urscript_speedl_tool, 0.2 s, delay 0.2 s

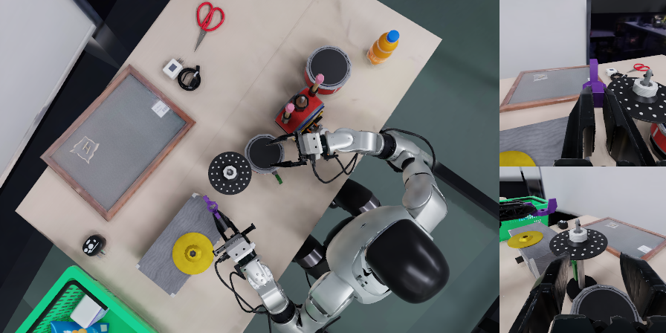R 54 990 126, -98 9 -18, -18 0 98, 50. L -80 981 -25, -57 2 82, 82 -1 57, 9. Camera 1194, 0 100 10, 100 0 0

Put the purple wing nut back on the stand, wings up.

speedl(in_tool([0.000, 0.000, 0.000, 0.00, 0.00, 0.00]), a=5) # right
rq_move(98) # right
speedl(in_tool([0.051, 0.140, 0.071, 0.40, -0.04, 0.06]), a=5) # left
rq_move(255) # left
